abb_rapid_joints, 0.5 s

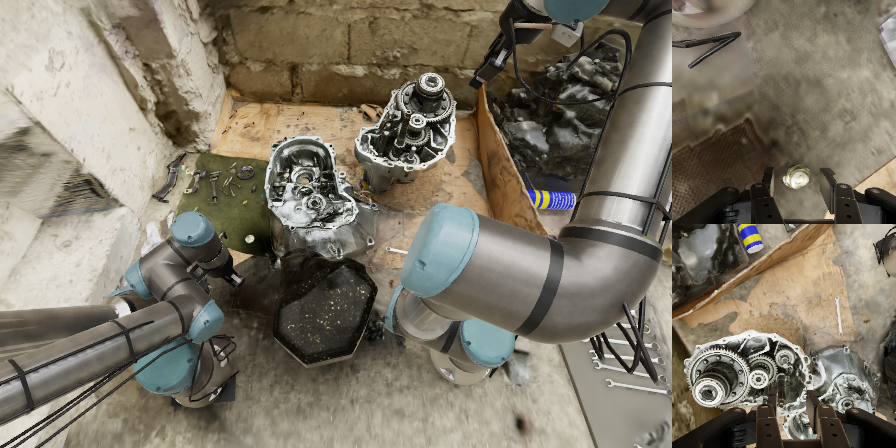R joints 61 -97 75 -69 -75 -88, 462 -347 471, 13 22 -97, -86 50 0, 31. L joints 41 -117 157 -130 -90 -9, 237 263 22, 0 0 -100, 64 77 0, 46. Camera -135 -19 986, 48 -2 -88, -7 -100 -2
T_ROB_R: MoveAbsJ [61.5,-97.1,75.0,-68.6,-74.8,-87.8], vmax, fine, tool0;
T_ROB_R: g_MoveTo 30.9;
T_ROB_L: MoveAbsJ [41.5,-116.9,156.6,-129.6,-89.9,-8.5], vmax, fine, tool0;
T_ROB_L: g_MoveTo 46.4;

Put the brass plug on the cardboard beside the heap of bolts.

T_ROB_R: g_MoveTo 30.4;
T_ROB_L: MoveAbsJ [41.6,-114.6,157.6,-133.0,-90.0,-8.5], vmax, fine, tool0;
T_ROB_L: g_MoveTo 42.4;
